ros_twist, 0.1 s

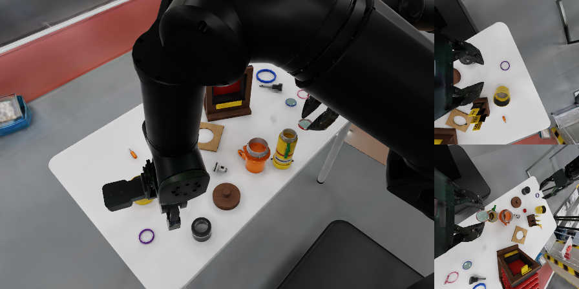R 315 -46 177, 30 40 -87, 80 -60 0, 40. L 420 369 84, 24 -1 -97, 87 -43 22, 55. Camera 73 535 789, 45 -44 -77, -70 -71 0

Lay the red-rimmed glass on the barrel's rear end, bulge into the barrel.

right_twist: {linear: {x: 0.000, y: 0.000, z: 0.000}, angular: {x: 0.00, y: 0.00, z: 0.00}}
right_gripper: {position: 0.000}
left_twist: {linear: {x: 0.017, y: 0.085, z: -0.034}, angular: {x: 0.34, y: 0.18, z: -0.07}}
left_gripper: {position: 0.055}
